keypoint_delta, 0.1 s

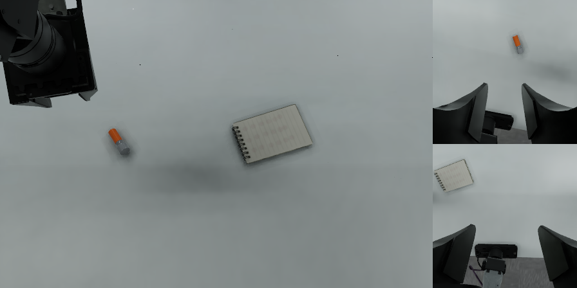R 276 392 281, 0 88 47, 100 0 0, 87. L -212 496 298, -12 92 38, 98 5 20, 47. Camera 702, -2 91 41, 100 2 0

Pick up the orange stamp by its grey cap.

L529533496470489524485490505
